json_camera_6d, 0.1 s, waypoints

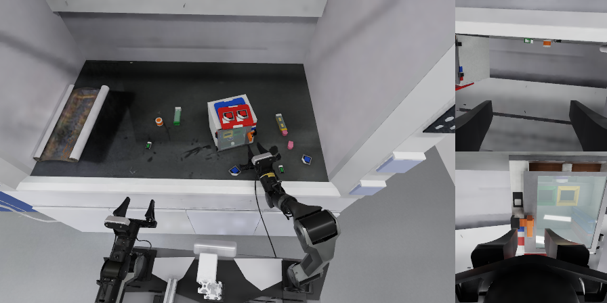R 104 -17 984, -30 -80 51, -95 26 -15, 35. L -312 181 877, 13 -81 57, -99 -8 11, 86. Camera 940, 1 -51 -86
{"right": {"position": [0.104, -0.017, 0.984], "rotation": [0.011, 0.535, 0.845, -0.955, 0.257, -0.151], "gripper": 0.035}, "left": {"position": [-0.312, 0.181, 0.877], "rotation": [0.046, 0.578, 0.815, -0.990, -0.082, 0.114], "gripper": 0.086}}

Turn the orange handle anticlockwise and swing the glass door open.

{"right": {"position": [0.105, -0.019, 0.984], "rotation": [0.002, 0.519, 0.855, -0.954, 0.258, -0.154], "gripper": 0.034}, "left": {"position": [-0.311, 0.181, 0.877], "rotation": [0.047, 0.578, 0.815, -0.990, -0.082, 0.115], "gripper": 0.086}}
